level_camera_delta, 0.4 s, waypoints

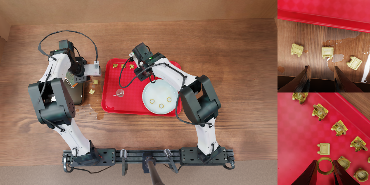R 5 867 387, -18 95 26, 82 0 58, 24. L -261 866 366, 25 96 8, 9 6 -99, 35. Camera 928, -1 95 31, 100 1 0

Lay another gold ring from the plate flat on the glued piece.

R499501501500501500490 L501502498499500498501
